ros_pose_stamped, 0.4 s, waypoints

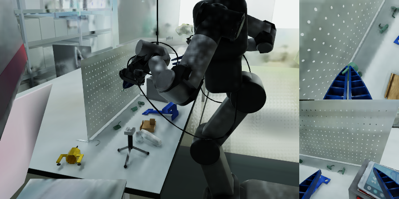R 248 -316 263, 93 26 -26, 27 -96 0, 102. L 412 64 206, 60 -36 -71, -77 -49 -40, 3. Camera -49 1175 575, 27 -90 -34, -96 -29 0
right_pose: {position: {x: 0.2479, y: -0.3163, z: 0.2626}, orientation: {x: -0.786, y: -0.110, z: -0.602, w: 0.083}}
right_gripper: {position: 0.1022}
left_pose: {position: {x: 0.4122, y: 0.0641, z: 0.2061}, orientation: {x: -0.777, y: 0.503, z: -0.379, w: 0.012}}
left_gripper: {position: 0.0027}

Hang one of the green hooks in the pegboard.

left_pose: {position: {x: 0.4268, y: -0.0104, z: 0.2665}, orientation: {x: -0.552, y: 0.719, z: -0.404, w: 0.124}}
left_gripper: {position: 0.0000}
